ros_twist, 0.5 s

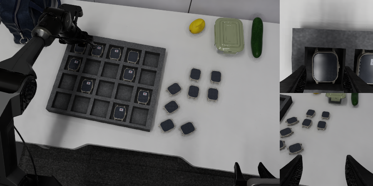R 118 -294 241, 84 8 -54, 12 -99 4, 47. L 510 251 65, 23 -1 -97, -6 -100 0, 41. Camera 16 -40 936, 35 5 -93, 13 -99 0

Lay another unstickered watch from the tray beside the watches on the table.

right_twist: {linear: {x: 0.000, y: 0.000, z: 0.000}, angular: {x: 0.00, y: 0.00, z: 0.00}}
right_gripper: {position: 0.048}
left_twist: {linear: {x: 0.000, y: -0.001, z: -0.014}, angular: {x: 0.00, y: 0.00, z: 0.00}}
left_gripper: {position: 0.040}
